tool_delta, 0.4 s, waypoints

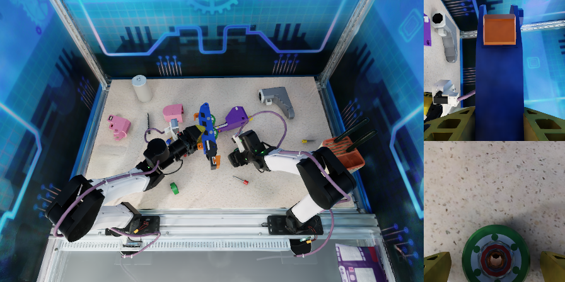R 107 927 462, -28 82 49, 87 0 50, 69. L -44 714 444, 77 -2 64, 4 -100 -8, 33. Camera 951, -1 87 49, 100 2 0

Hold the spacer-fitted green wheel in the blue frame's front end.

R501501507500500500502 L500500500500500500486
